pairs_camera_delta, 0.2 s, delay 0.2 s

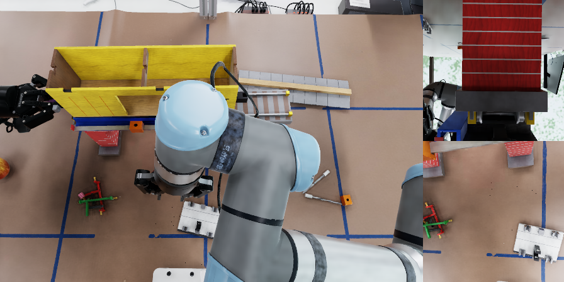R -82 109 557, -21 46 86, 98 12 17, 43. L -339 -96 643, 100 -3 1, -3 -94 35, 21. Camera 806, 1 -35 -94

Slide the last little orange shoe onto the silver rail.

R: position x=+19 y=+20 z=+15 rotation rx=+10.1 ry=-25.0 rz=-45.7 grip=-1 | L: position x=+0 y=+0 z=+0 grip=-21
